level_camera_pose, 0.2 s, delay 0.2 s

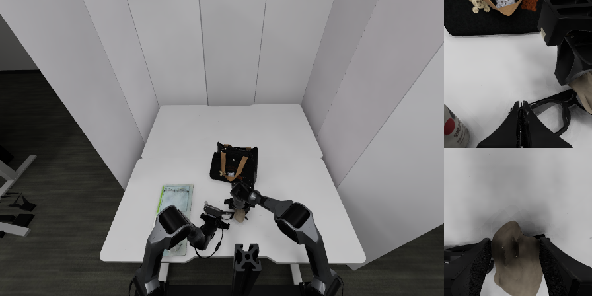R 68 930 469, 4 99 15, 98 -2 -17, 51. L -25 942 450, 37 50 78, 91 -3 -41, 0. Camera 973, -1 72 69, 100 2 0
R517733367504599515598498483051 L494736362537550578591497459000

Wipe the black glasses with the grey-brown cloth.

R512733367504599514598499483042 L493739361536554576591497459000
